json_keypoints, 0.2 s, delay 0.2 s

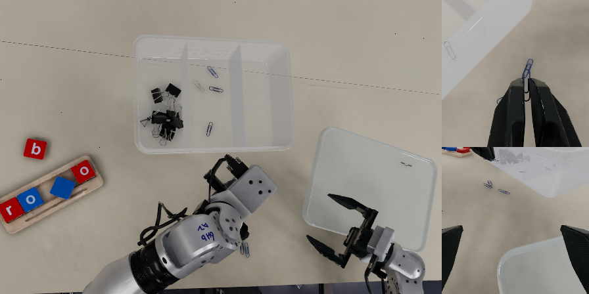R 242 -148 56, 51 84 -20, 85 -52 1, 82. L 300 19 66, 44 -45 -78, -71 -71 0, 6. Camera 293 208 700, 11 -25 -96, 0 -97 25
{"right": {"points": [180.0, -247.9, 79.1, 198.1, -121.1, 55.2, 285.0, -174.2, 55.8]}, "left": {"points": [247.1, 72.2, 159.7, 291.1, 9.5, 66.4, 309.4, 27.8, 66.4]}}

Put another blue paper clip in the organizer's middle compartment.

{"right": {"points": [180.0, -248.0, 79.1, 198.2, -121.1, 55.2, 285.0, -174.3, 55.9]}, "left": {"points": [247.6, 72.7, 161.4, 294.1, 10.4, 69.4, 308.3, 24.5, 69.2]}}
